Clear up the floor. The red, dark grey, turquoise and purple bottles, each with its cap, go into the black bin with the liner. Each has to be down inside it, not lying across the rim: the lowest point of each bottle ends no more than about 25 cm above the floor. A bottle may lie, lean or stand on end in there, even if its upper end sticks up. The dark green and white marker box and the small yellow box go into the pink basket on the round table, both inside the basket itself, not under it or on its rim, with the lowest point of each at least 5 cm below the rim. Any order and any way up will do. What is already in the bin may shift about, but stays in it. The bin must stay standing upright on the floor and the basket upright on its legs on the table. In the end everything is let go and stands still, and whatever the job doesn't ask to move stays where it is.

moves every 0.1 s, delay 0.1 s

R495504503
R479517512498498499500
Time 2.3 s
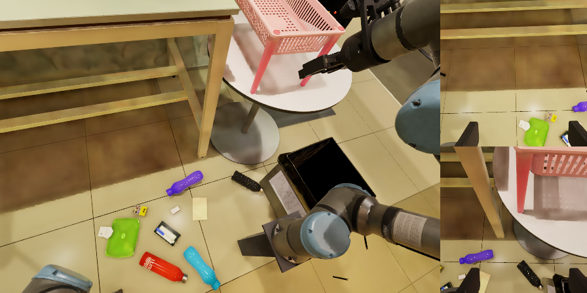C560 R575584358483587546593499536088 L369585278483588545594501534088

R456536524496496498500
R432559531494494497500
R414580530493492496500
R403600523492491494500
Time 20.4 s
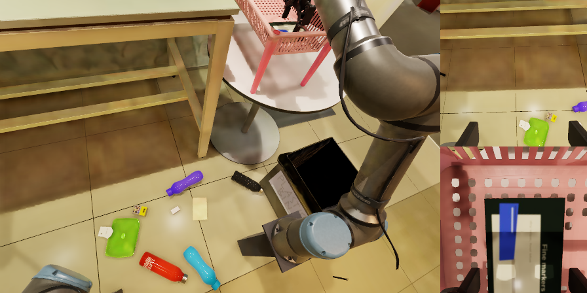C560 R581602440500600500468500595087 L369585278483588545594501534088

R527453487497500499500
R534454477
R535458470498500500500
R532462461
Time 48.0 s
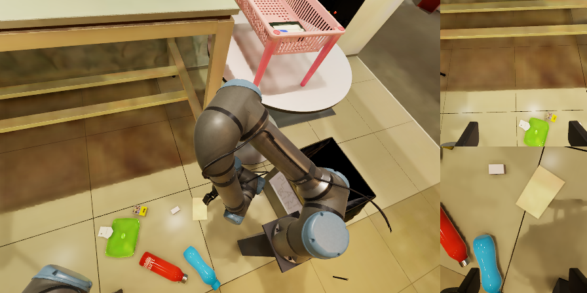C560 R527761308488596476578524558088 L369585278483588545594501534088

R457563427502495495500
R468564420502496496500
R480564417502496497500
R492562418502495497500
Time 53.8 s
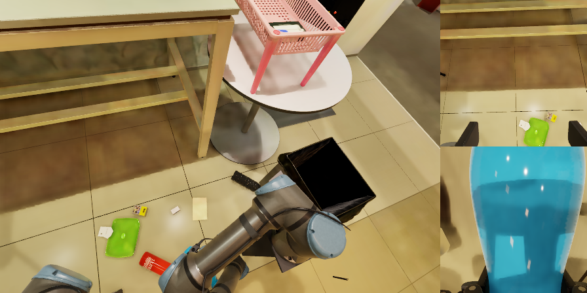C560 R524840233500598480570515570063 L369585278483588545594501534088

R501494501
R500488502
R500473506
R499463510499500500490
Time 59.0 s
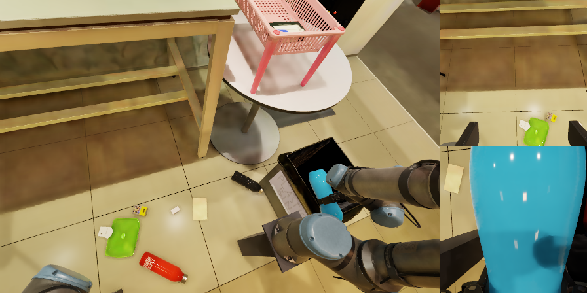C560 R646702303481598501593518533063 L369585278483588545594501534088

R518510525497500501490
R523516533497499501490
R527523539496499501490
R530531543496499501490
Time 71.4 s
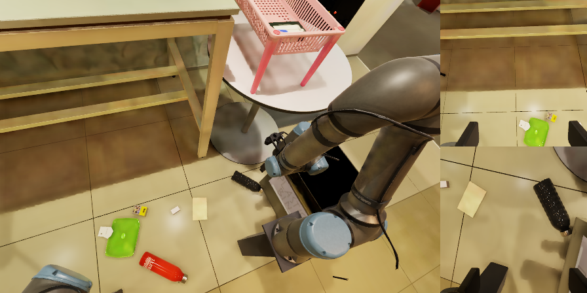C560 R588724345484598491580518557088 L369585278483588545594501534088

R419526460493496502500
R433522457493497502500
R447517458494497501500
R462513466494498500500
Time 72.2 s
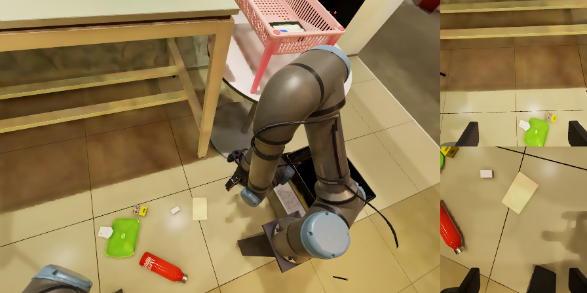C560 R552736324482596478576528559088 L369585278483588545594501534088

hold
hold
R496502500500499499500
R485508501500498499500
R467518503501496498500
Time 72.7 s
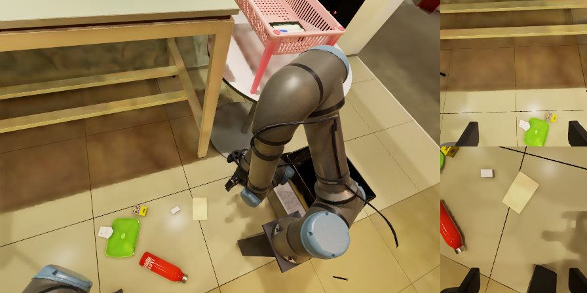C560 R551736324482596477576528559088 L369585278483588545594501534088

R449529501502494498500
R432538496503492497500
R420547486503490497500
R411555473503489497500
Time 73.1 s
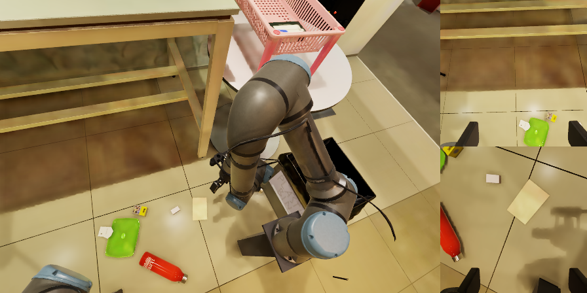C560 R532747323487597479572524565088 L369585278483588545594501534088

R407562457503488498500
R406568441504488498500
R410571426504488499500
R419574412505488499500
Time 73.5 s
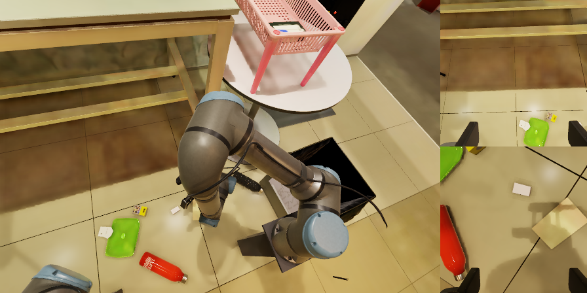C560 R499769306492598481562520576088 L369585278483588545594501534088

R433573402504488500500
R447572396504488500500
R462568397503489501500
R476563402503490501500
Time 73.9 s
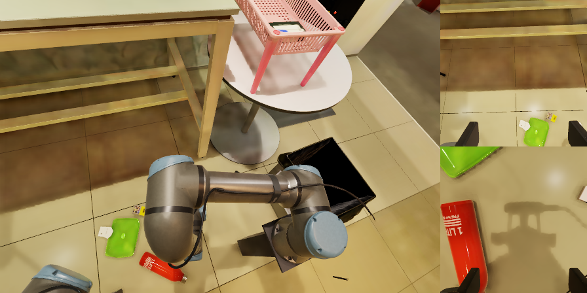C560 R476795271495599485550516585088 L369585278483588545594501534088

R488555413502491501500
R496545428501493501500
R501534446501495501500
R502521467501497501500
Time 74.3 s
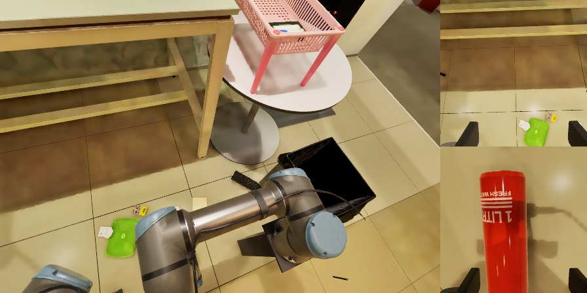C560 R471814241495599486540514590088 L369585278483588545594501534088

R501509486
R500502497
hold
hold
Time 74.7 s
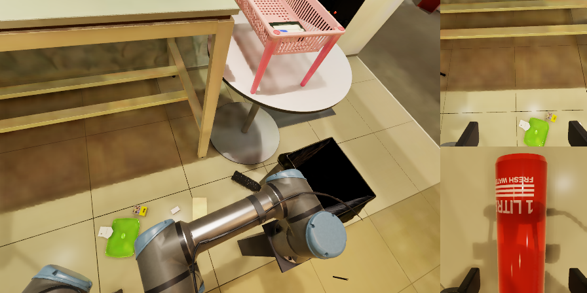C560 R472818235495599487538514591088 L369585278483588545594501534088

hold
R500506499
R499512498
R499517498
R499517498
R500516498
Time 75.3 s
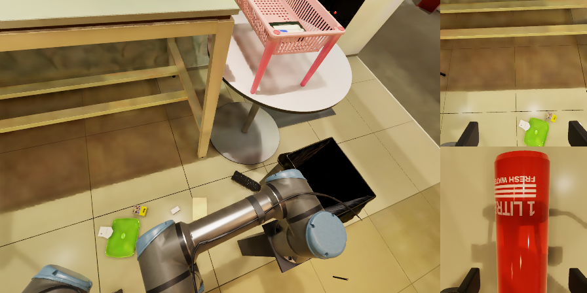C560 R471822234494599487538514591088 L369585278483588545594501534088

R500516498
R500516498
R500516498
R500516498
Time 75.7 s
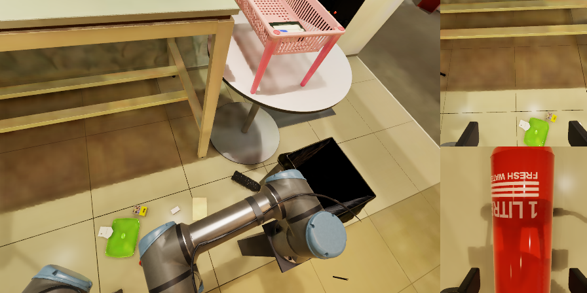C560 R471827234494599487538514591088 L369585278483588545594501534088

R500515499
R500511499
R500509499
R500509499
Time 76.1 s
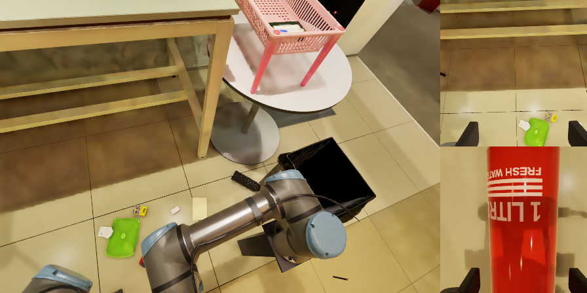C560 R471832233494599487538514591088 L369585278483588545594501534088

R500510499
R500509499
R500508499
R500508499
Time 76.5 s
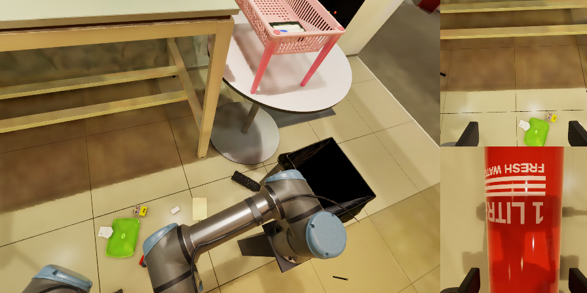C560 R471835233494599487538514591088 L369585278483588545594501534088

R500507499
R500507499
R500506500
R501505500
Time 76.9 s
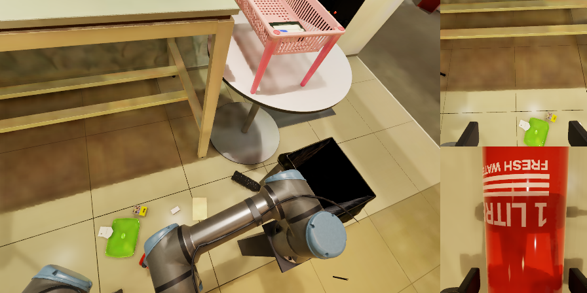C560 R470838232494599487538514591088 L369585278483588545594501534088

R501504500
R500504500
R500504500
R500504500
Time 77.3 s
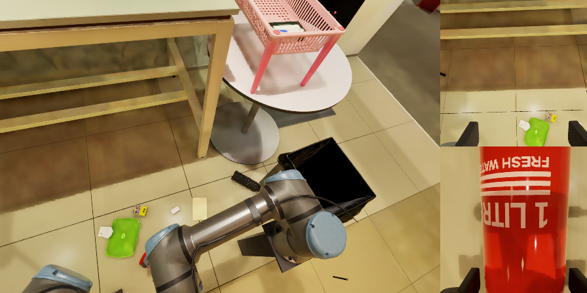C560 R470839232494599487538514591088 L369585278483588545594501534088

R501503500
R500503499
R500503500
R500504500
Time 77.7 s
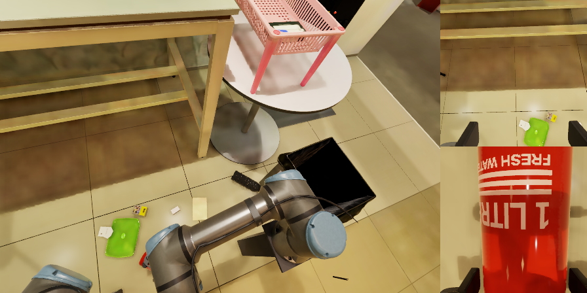C560 R470840232494599487538514591088 L369585278483588545594501534088

R500503500
R500503500
R500502500
R501501500500500500460
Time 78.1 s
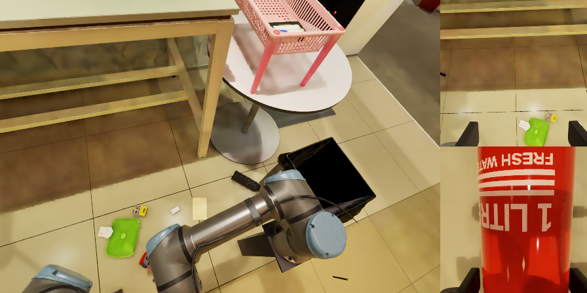C560 R470841232494599487538514591088 L369585278483588545594501534088

R501499500500500500460
R500498500500500500460
R500498500500500500471
R500498500500500500471
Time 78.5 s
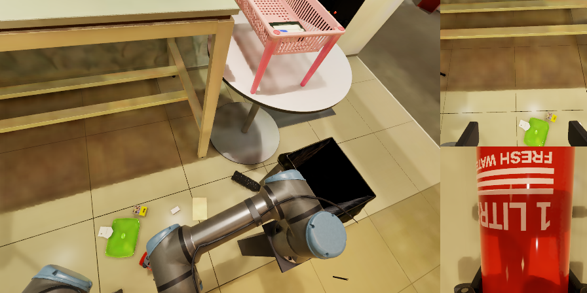C560 R471841232494599487538514591072 L369585278483588545594501534088

R499498500500500500471
R498498499
R497499499
R498499499
R498499499
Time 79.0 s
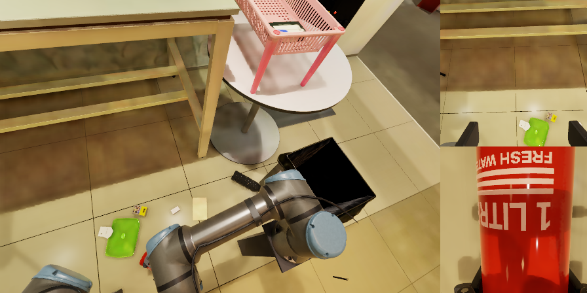C560 R471841232495599487538514591072 L369585278483588545594501534088

hold
R500494500
R501488501
R503473503
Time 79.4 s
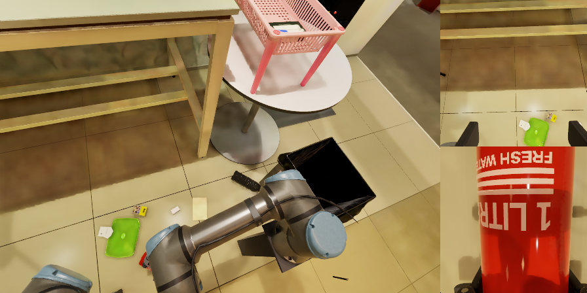C560 R471840232495599487538514591072 L369585278483588545594501534088

R505462505
R511449511499500500490
R516444515498500499490
R522442520497500499490
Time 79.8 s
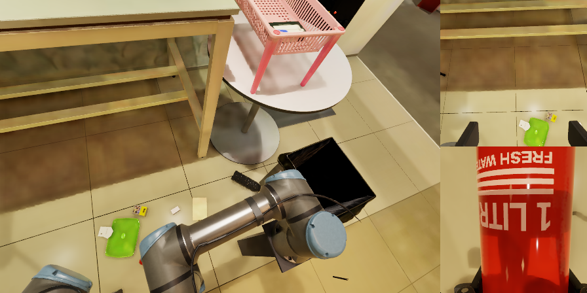C560 R474826235495599487538514591072 L369585278483588545594501534088

R525444521497499499490
R529447525497499499490
R530448526497499499490
R532450528497500499490
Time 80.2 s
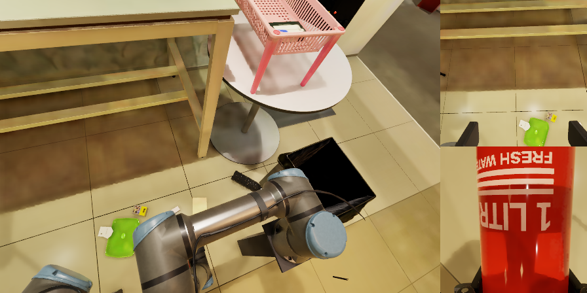C560 R483806243497599483538517591072 L369585278483588545594501534088

R533451528497500499490
R535453530496500499490
R535454531496499499490
R536456531496499499490
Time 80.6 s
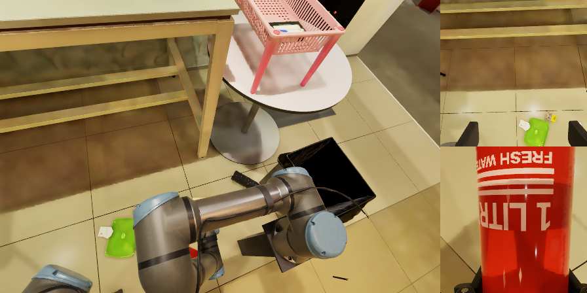C560 R495789254498598480538520590072 L369585278483588545594501534088

R536456531496499499490
R538457532496500499490
R538457533496500499490
R539459533496500499490
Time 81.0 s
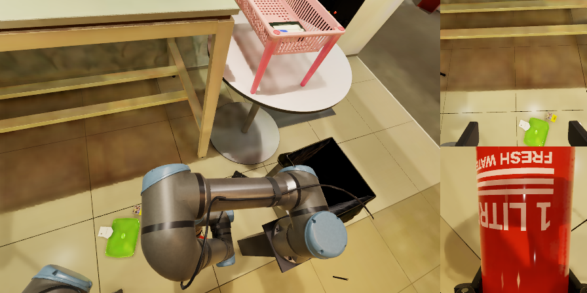C560 R509773265500597475538523590072 L369585278483588545594501534088

R539459532496499499490
R540460532496499499490
R540460532496499499490
R541461533496500499490
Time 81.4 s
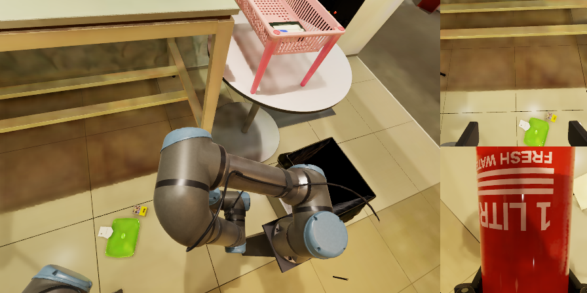C560 R523758277502596471537527589072 L369585278483588545594501534088

R542461532496500499490
R543461532497500499490
R543462531497499499490
R543462531497499500490
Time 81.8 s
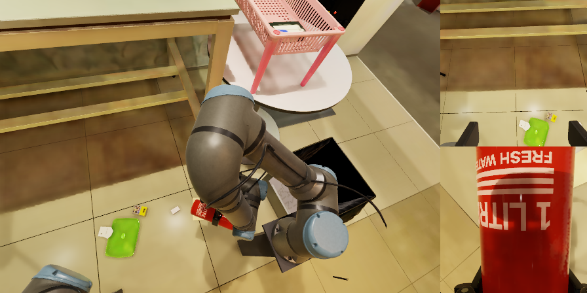C560 R538744289503594466538530588072 L369585278483588545594501534088

R544463530497499500490
R545462529
R546462528498500500490
R547462526
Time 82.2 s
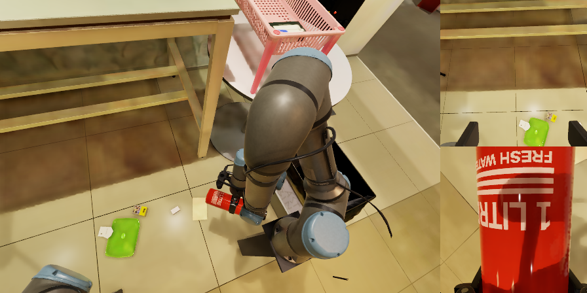C560 R554731300504593463537533587072 L369585278483588545594501534088

R548462525498500501490
R549463522500499502490
R549463521
R550463518502500503490
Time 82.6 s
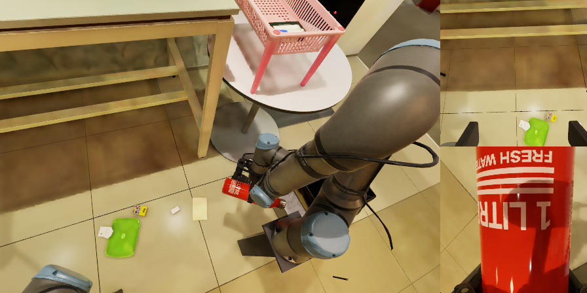C560 R571717309503592462536535587072 L369585278483588545594501534088

R551462516502500503490
R552462513503500504490
R552462512503500504490
R553463509504500505490
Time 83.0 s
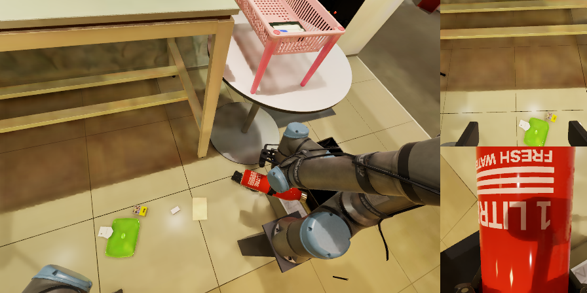C560 R590703314499593464535534588072 L369585278483588545594501534088

R553463507505500505490
R554463505505500506490
R553463504506501506490
R553463503506501507490
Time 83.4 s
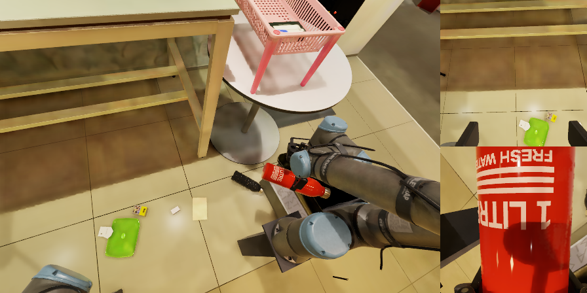C560 R609690317493595470533531589072 L369585278483588545594501534088

R553462502506501507490
R549465502505501506490
R545469502505501506490
R533477501504500504490
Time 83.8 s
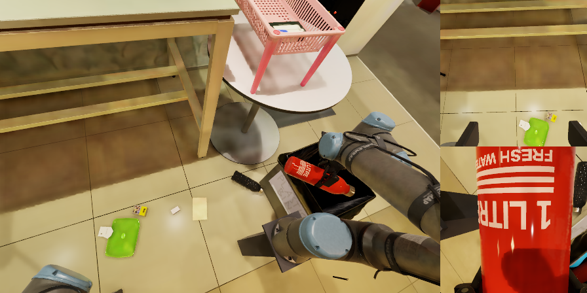C560 R627677318485596477532527591072 L369585278483588545594501534088

R527482501503500504490
R513491501
R506496501
hold
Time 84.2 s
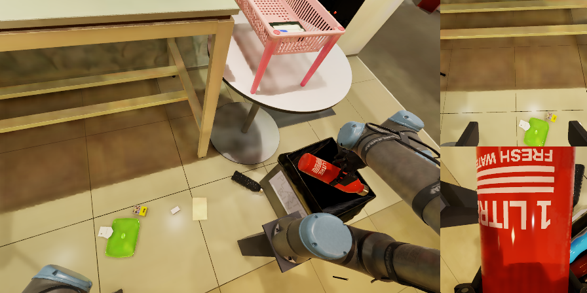C560 R636671318481596480531525592072 L369585278483588545594501534088

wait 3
R501501502
R506505509500501500490
R513511519500503499490
R521519528501505499490
R528528535500507498490
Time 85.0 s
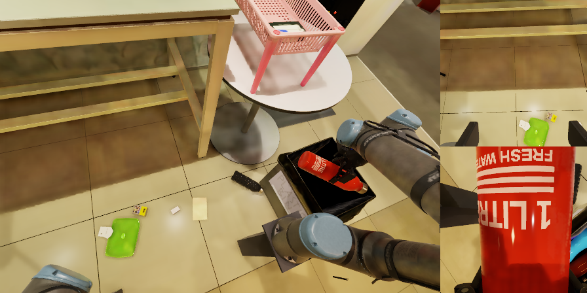C560 R638674322481596480533525591072 L369585278483588545594501534088

R534538539500508498490
R539549542500509498490
R544560540500509498490
R548570537500510498490
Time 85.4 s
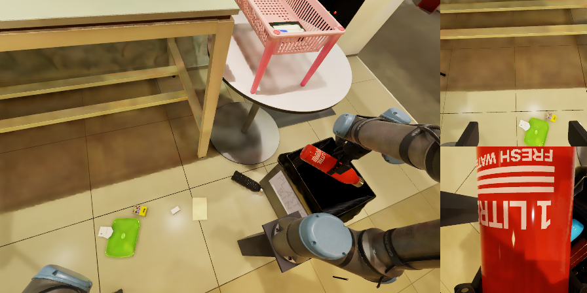C560 R650688336481597483542524587072 L369585278483588545594501534088

R549579530500510498490
R548587522500511498490
R545593513500511498490
R541594504500510498490
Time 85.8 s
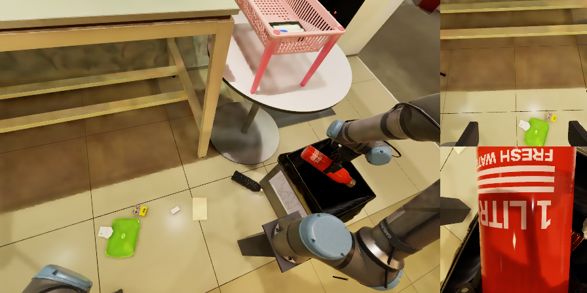C560 R667716347481597485554523581072 L369585278483588545594501534088

R536593496500509498490
R530587490499508498490
R523578486499508498490
R517565484500507499490
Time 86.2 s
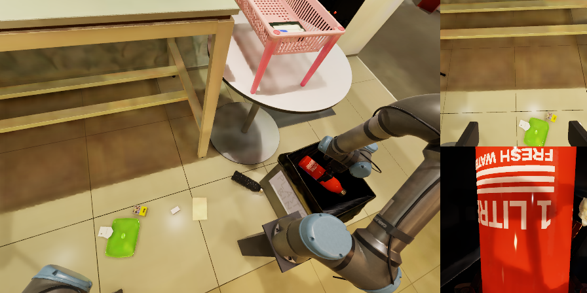C560 R680748346482598487563521575072 L369585278483588545594501534088

R511549486500505499490
R506531490
R502514496
R501504498
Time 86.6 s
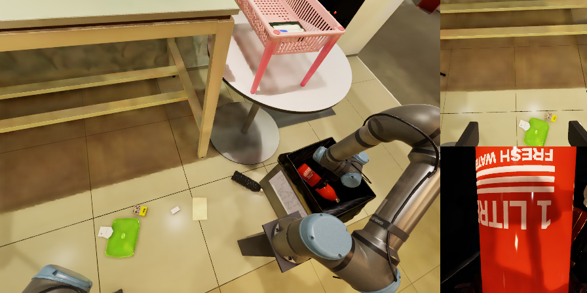C560 R683765342482598488567521571072 L369585278483588545594501534088

hold
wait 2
R503508502500502499490
R508526509500506498490
R513552516500511497490
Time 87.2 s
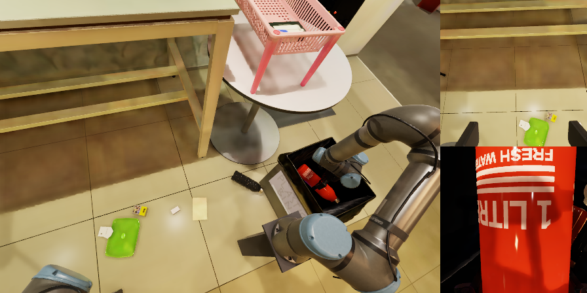C560 R684767342483598488568520570072 L369585278483588545594501534088

R516577520500515496490
R515593518500518496490
R511598513501519495490
R506593505501518496490
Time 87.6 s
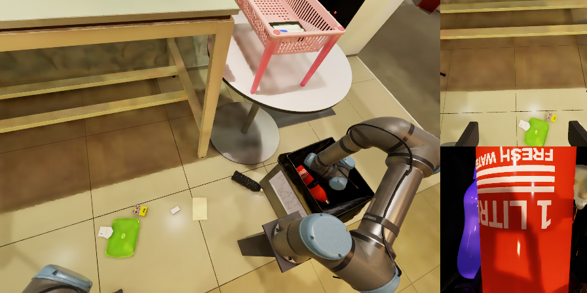C560 R689794349486599492581517556072 L369585278483588545594501534088

R501578500501514496490
R500551498500509498490
R499524498500504499490
R499506499
